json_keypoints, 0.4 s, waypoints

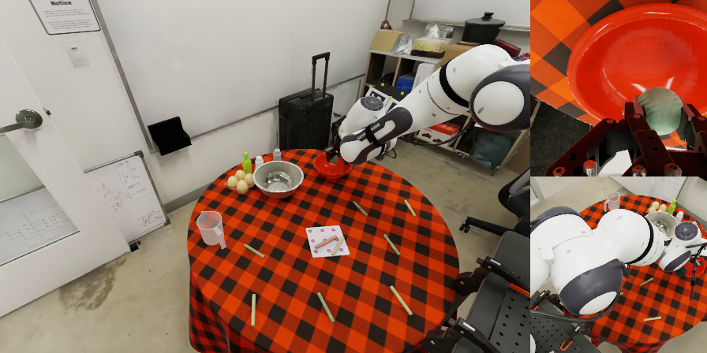R 772 -288 87, 41 -17 -90, 39 92 0, 32. Camera 304 512 709, 59 -52 -62, -69 -73 -4
{"arm": {"points": [723.3, -267.4, 194.0, 762.4, -312.1, 86.6, 782.4, -264.4, 86.4]}}

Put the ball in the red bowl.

{"arm": {"points": [725.4, -275.2, 184.4, 773.7, -304.2, 78.0, 781.3, -285.7, 78.2]}}
